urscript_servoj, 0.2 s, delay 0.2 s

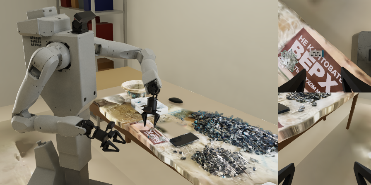R joints 31 -4 -3 127 -5 -27 1, 444 -239 42, 93 3 -36, 3 -100 -2, 89. L joints 74 38 -94 -101 44 49 33, 535 -32 84, 3 -41 -91, -100 -7 -1, 51. Torso joints -275. Base. Camera 1063 -1594 886, -33 88 -34, 93 36 0
servoj([0.5444, -0.0677, -0.0445, 2.2110, -0.0888, -0.4627, 0.0227]) # right
rq_move(3) # right
servoj([1.2954, 0.6549, -1.6388, -1.7580, 0.7602, 0.8620, 0.5763]) # left
rq_move(109) # left
set_torso([-0.275])
set_base([0.000, 0.000, 0.0000])

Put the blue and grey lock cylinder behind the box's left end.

set_base([0.017, 0.000, 0.0000])
